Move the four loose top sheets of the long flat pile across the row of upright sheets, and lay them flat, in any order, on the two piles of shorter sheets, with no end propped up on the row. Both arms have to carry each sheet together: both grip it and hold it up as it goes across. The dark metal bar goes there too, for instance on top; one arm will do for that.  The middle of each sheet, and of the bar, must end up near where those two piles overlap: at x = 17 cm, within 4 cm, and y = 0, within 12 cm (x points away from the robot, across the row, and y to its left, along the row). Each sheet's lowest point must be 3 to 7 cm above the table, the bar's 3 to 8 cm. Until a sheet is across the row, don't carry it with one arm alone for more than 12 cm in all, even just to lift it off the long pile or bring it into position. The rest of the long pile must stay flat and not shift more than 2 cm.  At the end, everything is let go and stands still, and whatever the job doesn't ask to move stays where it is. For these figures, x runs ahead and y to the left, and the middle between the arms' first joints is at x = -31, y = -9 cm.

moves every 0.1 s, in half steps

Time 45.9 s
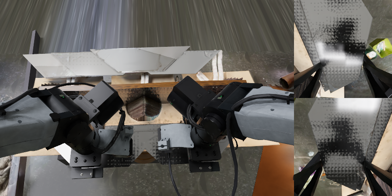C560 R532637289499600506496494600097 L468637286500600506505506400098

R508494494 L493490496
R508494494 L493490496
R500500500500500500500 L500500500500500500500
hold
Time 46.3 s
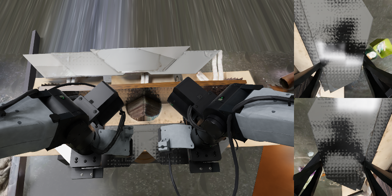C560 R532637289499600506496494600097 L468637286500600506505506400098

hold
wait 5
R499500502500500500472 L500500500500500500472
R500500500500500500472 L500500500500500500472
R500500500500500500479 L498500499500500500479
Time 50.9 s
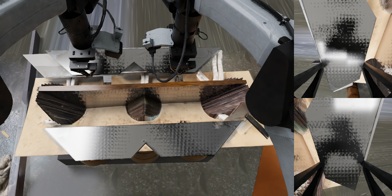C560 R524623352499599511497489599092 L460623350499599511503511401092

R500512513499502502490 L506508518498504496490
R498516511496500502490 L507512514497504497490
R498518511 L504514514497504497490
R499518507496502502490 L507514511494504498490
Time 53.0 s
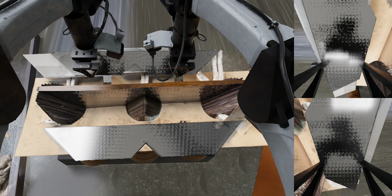C560 R524627352500600507499493600092 L460627351499600507502507400092

R499500502502498501514 L502498501501500498514
R499500502500500500507 L502498501501500498507
R499500502500500500506 L503498500501500498506
L495500503
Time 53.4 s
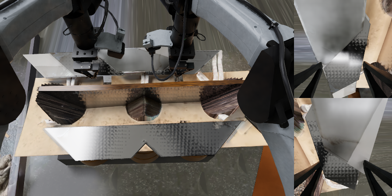C560 R524627353499600508499492600097 L462627351503600506501506400098

L492500503503498505500
L489500504503498505500
R503470497504500501500 L490468502510498506500
R504438493510500501500 L490436499516498506500
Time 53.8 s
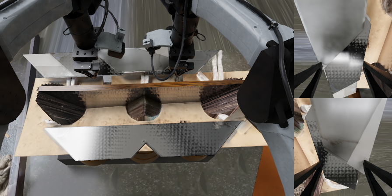C560 R524627354498600509499491600097 L462627351503600506501506400098

R504404474517498499500 L491402479522498508500
R507370458524498497500 L494370464528496508500
R509348434521498497482 L495366438520494507482
R507344421518498500482 L507378421513494506482
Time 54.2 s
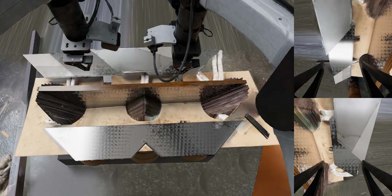C560 R524614347498599513497487599085 L461609346503599517502517401085

R516382414508500499467 L511418407500494506467
R531422403497500495476 L506452395488492508476
R537446398488502492488 L503468392481492510488
R531462421491502492500 L497478421485492508500
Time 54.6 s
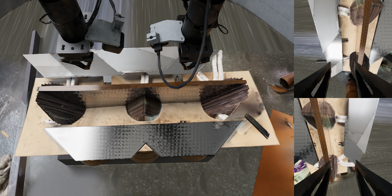C560 R526603336498599513495487599057 L465601334502599515502514401056

R526468420491502495489 L496486415486492507492
R526476409490502497489 L495494404486492507492
R527478394487502497494 L500496389484494507500
R519472416492502501500 L502490415489494504500
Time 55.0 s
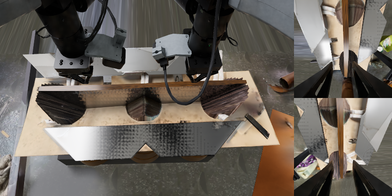C560 R529604324501600506495494600046 L465601322500600508502508400049

R515478421493502502489 L502498418489494504493
R518492415490502502489 L500510411485494503493
R521504402486502501494 L506518395480496502500
R511496425492502503500 L511508417487496500500
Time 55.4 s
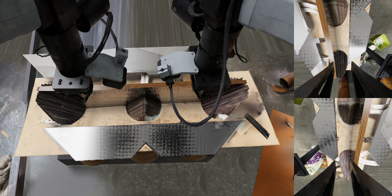C560 R532606312503600497495503600035 L466604310498600500502500400042

R503512447493502505500 L508526438489494498500
R500534460493502505500 L503548453487494497500
R502558457489502504500 L504572456484494497500
R500540466495502503500 L508554470490496497500
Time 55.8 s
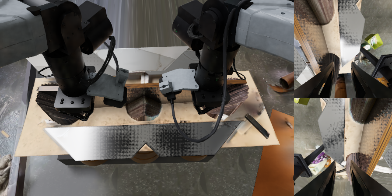C560 R533614306503599490496510599035 L465612303497600492503492400042

R495542478499502504500 L513556482495496496500
R493552486500502506500 L513568488498496496500
R496566483 L510584485495496496500
R498552487 L508566488
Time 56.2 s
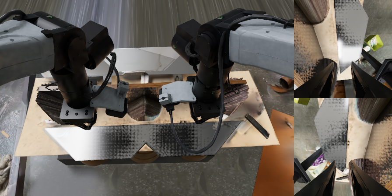C560 R533623304501599489496511599035 L465621301499600491504491400042

R495548493 L511560496
R494546498 L510558498
R498548493 L507560495
R501544490 L504556493493498502500
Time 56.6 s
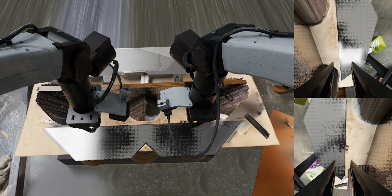C560 R532630306500600490496510599035 L466628302500600492504492400042

R502536491 L502548491
R501522490 L501536490
R503518490 L498532490496498502493
R506518490 L498530493493498502493
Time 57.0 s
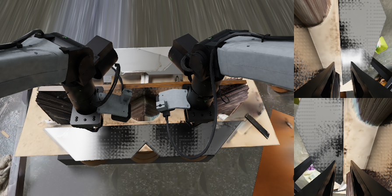C560 R531633307499600492496508600035 L467631303501600493504493400037

R508516488494500498500 L498528490493498502500
R509516487493500496494 L496526489492498503500
R509514487494500498494 L498522490493498502500
R508512488496500499495 L498522490493498502493
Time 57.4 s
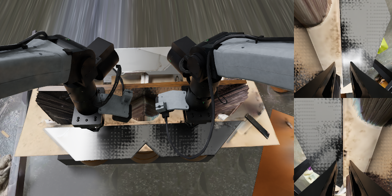C560 R531635307500600491496509599030 L467633304500600492504492400034

R508510488 L497524492493498502493
R507512485 L496524489493498502500
R510514482 L498522487493498502500
R511512481495500496500 L496520486493498502500
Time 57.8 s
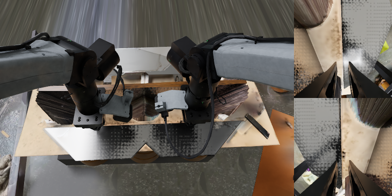C560 R531635307499600491496509600028 L467634304501600493504493400029

R511510481495500496500 L495520485493498502500
R510508482495500496500 L493520484493498502500
R513508482495500496500 L494520482492498503500
R513508482494500495500 L493518481492498503500
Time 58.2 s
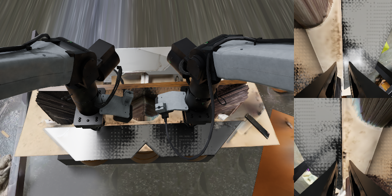C560 R531636307499600491496509599028 L467635304500600492504492400029

R510504485495500496500 L495514485493500502500
R508502488 L496510489
R509502489 L500504494
R509502489
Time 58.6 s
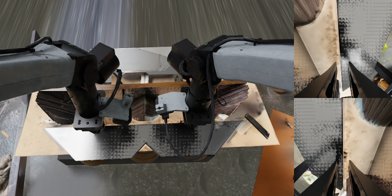C560 R531636307500600491496509599028 L467636303500600490504490401029

R509502489
R508500488497500497485 L498500499499500502485
R508498488497500497485 L500500500499500502485
R506494490497500497488 L498500499499500502488
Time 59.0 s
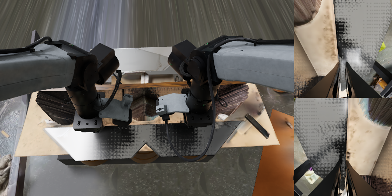C560 R531636305499599488496512599013 L467636302500599488504488401014

R507492492498500496495 L498500499499500502495
R508492481495500496500 L499500483496500502500
R508490470493500496500 L498500472492500501500
R507490467491500495500 L496502470490500502500
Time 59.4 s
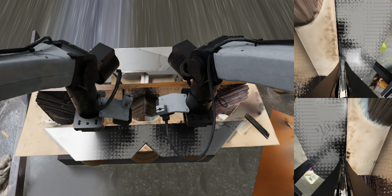C560 R531636305499599488496512599010 L467636302500599489504489401011

R508488460488500495500 L496500465490498502500
R508486454488500495500 L495498459487498502500
R509484450485500495500 L495494454486498501500
R508488451485498495500 L495492454486500501500
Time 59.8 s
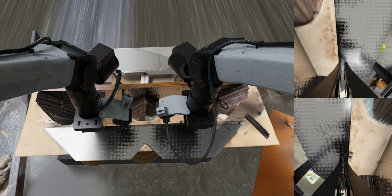C560 R532636303499599488496512599009 L467636302501599489505489401010

R506486453487498497500 L495492451487500502500
R507486448487498497500 L496490446486500504500
R507486446487500497500 L495490441485500503500
R506488453487500497500 L496488446485500503500
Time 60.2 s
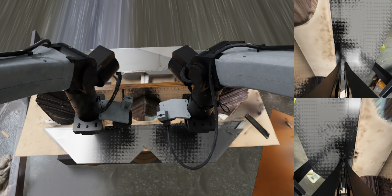C560 R532636300500599486496513599009 L467636300501599488505488401010

R505488460489500498500 L493488452486500504500
R505486467490500497500 L494488455486500504500
R505486467490500497500 L492488457486500504500
R503484469490500497500 L492486457486502504500
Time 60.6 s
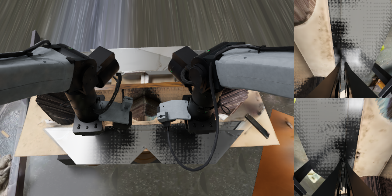C560 R532636300500599486496514599009 L467636299501599488505488401010

R500500500500500500500 L500500500500500500500
R500500500
hold
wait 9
R502500491506500500500 L496500489500500503500
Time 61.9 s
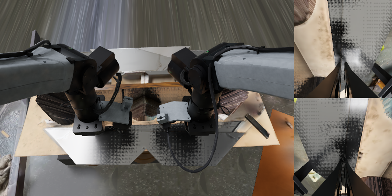C560 R532636299500599485496515599009 L467636299501599488505488401010

R504498480508500499500 L494500476
R503496471511500499526 L493500468505500504526
R503494466510500498526 L494496458505502504526
R505496470510500498539 L494494461506500505537
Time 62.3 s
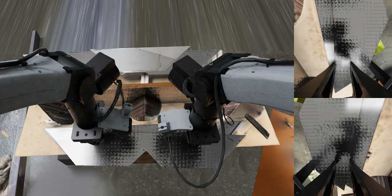C560 R533636293500599488495512599041 L468636295502599489504489401042

R502496476508502499526 L495496466506498505525
R503496479508502499537 L493496471506498505537
R502498486508504499525 L494496476507496504525
R501498490510504498513 L493498484507498504512
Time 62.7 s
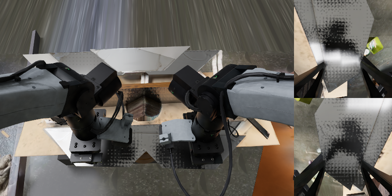C560 R533635288500599489495511599084 L468635289501600490504490401085

R501500498511504499514 L492500491507496504513
R502500494510502498514 L493498486507498504513
R501500498514502499507 L493498489510498503507
R500502503517502499500 L492500493515498505500
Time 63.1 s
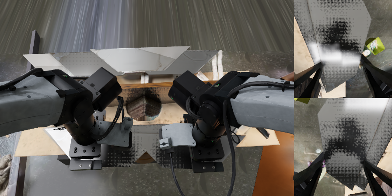C560 R533635286500600493495507600097 L468635287501600494504494400098

R500504503518502500500 L492502493517498504500
R500504503521502500500 L493502496519498506500
R500502506521502500500 L493502499520498504500
R499502507521502500500 L493502502520496504500
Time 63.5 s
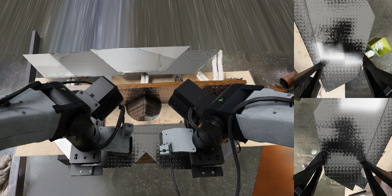C560 R533637286500600502495498600097 L468637286500600502504502400098

R499500507516504500500 L492498503516496503500
R501498508511504499500 L493496505510496503500
R501496508507502501500 L493494505506498502500
R501494508506502500500 L492494503506498502500
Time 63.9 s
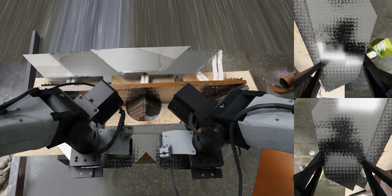C560 R533637286500600505495495600097 L468637286500600505504505400098

R500500500500500500500 L500500500500500500500
hold
hold
hold
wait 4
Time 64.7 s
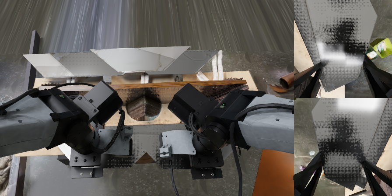C560 R533637286500600505495495600097 L468637286500600506504506400098

R500500500500500500472 L500500500500500500472
R500500500500500500472 L500500500500500500472
R500500500500500500478 L500500500500500500478
R500500500500500500478 L500500500500500500479
R500500500500500500478 L500500500500500500479
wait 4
R500468497 L501468498
R500438497 L500438497
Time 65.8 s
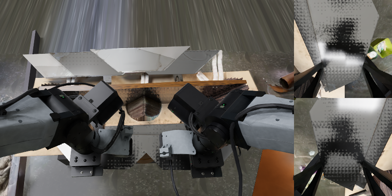C560 R533637285499600504495496600093 L468636286500600505504505400092

R498396511 L499398510
R494362532506500500490 L495364530
R489354565510498501490 L492354562510500498490
R486360590513498503490 L491360587515500497490
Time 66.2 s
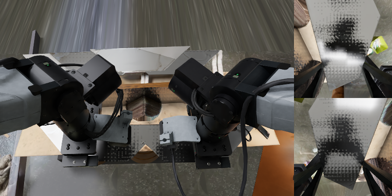C560 R533620289501600504495497600093 L467620290498600503504503400092

R484392602515496505490 L490392597515500497490
R482430601510496503490 L487428595513500498490
R483456596507498504490 L490456594508502497490
R486468572506498502490 L494470571508502497490
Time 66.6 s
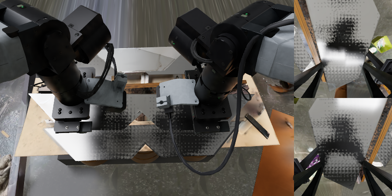C560 R530609303501600508494492600093 L465609303498600507505507400092

R487474573509498502490 L496476575508502497490
R488478582510498503490 L495480583511502496490
R487480602511498502490 L495482601512502495490
R487484586511498502490 L497486584511500496490
